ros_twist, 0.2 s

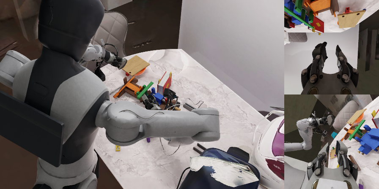R 386 -108 187, 49 87 5, 57 -28 -77, 22. L 524 108 210, 66 -37 -66, 47 88 -3, 26. Camera -613 -669 1398, 60 35 -72, 50 -87 0

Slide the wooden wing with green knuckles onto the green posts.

right_twist: {linear: {x: 0.000, y: 0.000, z: 0.000}, angular: {x: 0.00, y: 0.00, z: 0.00}}
right_gripper: {position: 0.023}
left_twist: {linear: {x: -0.044, y: 0.000, z: 0.051}, angular: {x: 0.45, y: -0.56, z: -0.15}}
left_gripper: {position: 0.026}
